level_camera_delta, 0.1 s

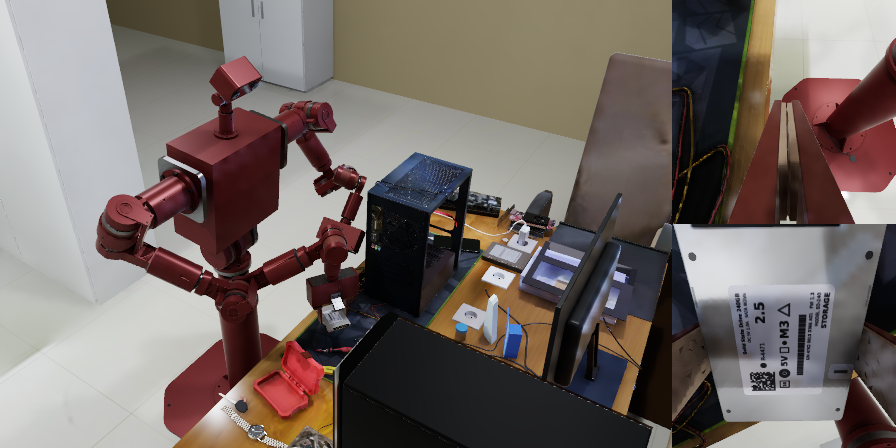R -10 1209 1301, 0 100 -1, -92 0 -39, 70. L -24 1205 1528, -37 71 -60, -85 0 53, 0. Base. Camera 1292, 0 56 83, 100 0 0

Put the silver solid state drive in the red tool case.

R492490498501497500459 L500500500500500500500 B500500500
